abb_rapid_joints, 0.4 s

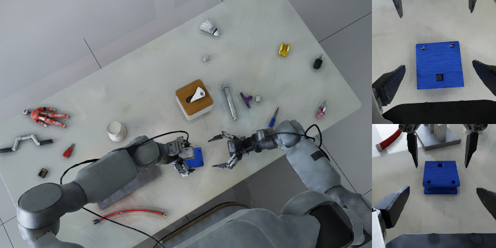R joints -83 59 32 80 4 19 -66, 287 -183 60, 29 81 -51, 94 -34 0, 95. L joints -2 -73 87 -79 -37 15 27, 311 -117 40, -17 -48 -86, -94 33 0, 94. Camera 143 0 1365, 21 -12 -97, -48 -88 0
T_ROB_R: MoveAbsJ [-82.8,58.7,32.1,80.2,4.2,19.2,-65.8], vmax, fine, tool0;
T_ROB_R: g_MoveTo 94.9;
T_ROB_L: MoveAbsJ [-1.8,-73.3,87.0,-79.2,-37.4,14.8,27.4], vmax, fine, tool0;
T_ROB_L: g_MoveTo 94.1;

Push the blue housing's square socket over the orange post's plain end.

T_ROB_R: g_MoveTo 94.0;
T_ROB_L: MoveAbsJ [0.8,-74.2,85.4,-76.9,-35.1,15.0,28.1], vmax, fine, tool0;
T_ROB_L: g_MoveTo 93.9;
